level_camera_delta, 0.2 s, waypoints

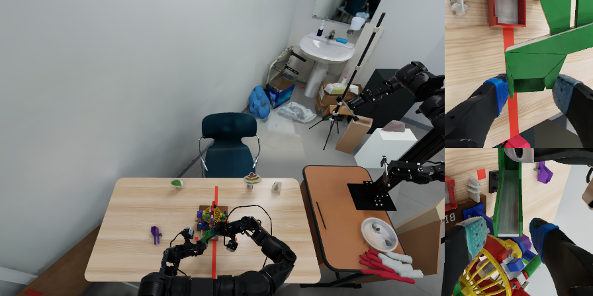R -44 1112 343, -79 61 -2, -61 -79 -11, 35. L -104 1160 295, 57 74 36, 80 -60 -6, 37. Camera 1273, -1 78 62, 100 1 0

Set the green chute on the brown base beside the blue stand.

R498502498499500500465 L500500500500500500463
